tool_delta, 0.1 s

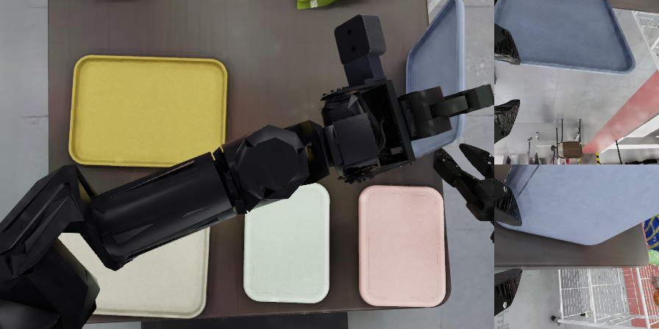R 392 941 130, -26 66 71, 96 26 11, 52. L 312 675 160, 78 55 29, 56 -83 6, 44. Camera 851, 1 99 10, 100 -1 0

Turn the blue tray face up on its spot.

R492466453484515497503 L500492501502500500501
